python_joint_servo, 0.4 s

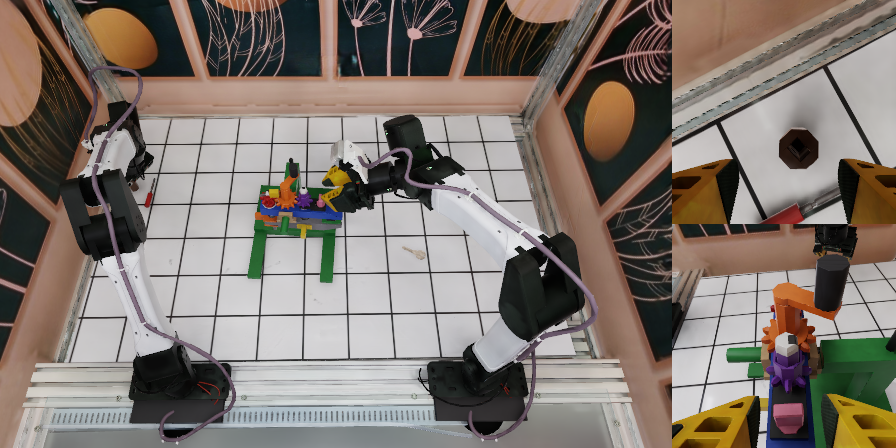R joints 28 93 75 -23 -53 -33, 314 2 254, 4 91 -40, 100 -7 -4, 33. L joints 16 131 107 -46 -22 -44, 482 504 67, 20 45 -87, 89 -45 -2, 51. Camera -167 -5 967, 49 -1 -87, -1 -100 1
right.servo_j([0.480, 1.631, 1.307, -0.399, -0.922, -0.573])
right.gripper.move(0.033)
left.servo_j([0.272, 2.283, 1.861, -0.803, -0.390, -0.766])
left.gripper.move(0.051)

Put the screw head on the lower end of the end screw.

right.gripper.move(0.034)
left.servo_j([0.282, 2.318, 1.840, -0.717, -0.362, -0.724])
left.gripper.move(0.052)
